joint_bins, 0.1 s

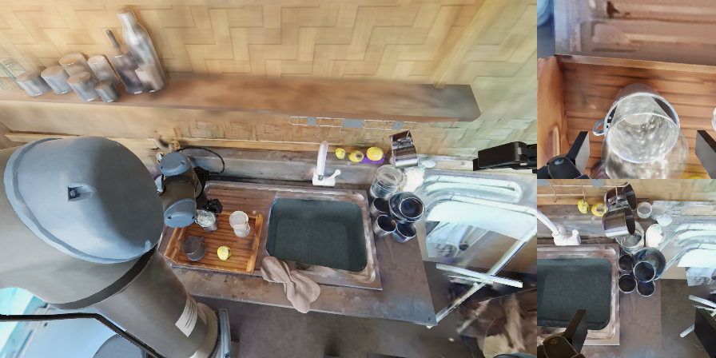R joints -72 -53 -112 -78 81 14, 370 -363 717, 47 -1 -88, 1 -100 2, 88. L joints -70 -105 -134 -31 90 17, 431 317 278, 0 0 -100, 5 -100 0, 87. Camera 74 2 1055, 57 10 -82, 12 -99 -4

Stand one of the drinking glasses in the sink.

128 128 128 128 128 128 255 128 129 128 127 128 128 255
